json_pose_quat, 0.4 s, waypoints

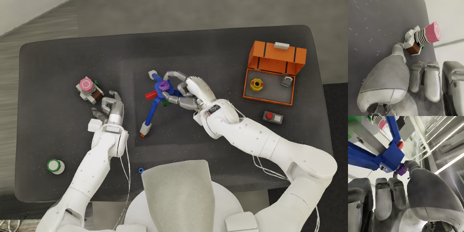R 501 14 241, 21 95 -23, -98 20 -9, 34, tips -49 -76 196, -46 -117 195, -23 -77 97, -4 -81 91, 15 -88 82. L 536 259 41, 71 63 -32, 66 -75 2, 77, tips -55 55 200, -54 146 199, -21 75 100, -1 76 94, 18 83 84. Camera 75 26 1538, 24 -2 -97, -10 -100 0
{"right": {"position": [0.501, 0.014, 0.241], "rotation": [0.501, -0.517, 0.590, 0.365], "gripper": 0.034, "thumb": [-0.049, -0.076, 0.196], "index": [-0.046, -0.117, 0.195], "middle": [-0.023, -0.077, 0.097], "ring": [-0.004, -0.081, 0.091], "little": [0.015, -0.088, 0.082]}, "left": {"position": [0.536, 0.259, 0.041], "rotation": [0.201, -0.757, -0.293, -0.548], "gripper": 0.077, "thumb": [-0.055, 0.055, 0.200], "index": [-0.054, 0.146, 0.199], "middle": [-0.021, 0.075, 0.100], "ring": [-0.001, 0.076, 0.094], "little": [0.018, 0.083, 0.084]}}

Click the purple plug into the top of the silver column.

{"right": {"position": [0.500, 0.013, 0.238], "rotation": [0.497, -0.516, 0.594, 0.365], "gripper": 0.019, "thumb": [-0.050, -0.075, 0.197], "index": [-0.046, -0.117, 0.196]}, "left": {"position": [0.538, 0.262, 0.039], "rotation": [0.202, -0.757, -0.293, -0.548], "gripper": 0.079, "thumb": [-0.055, 0.056, 0.200], "index": [-0.054, 0.145, 0.199]}}
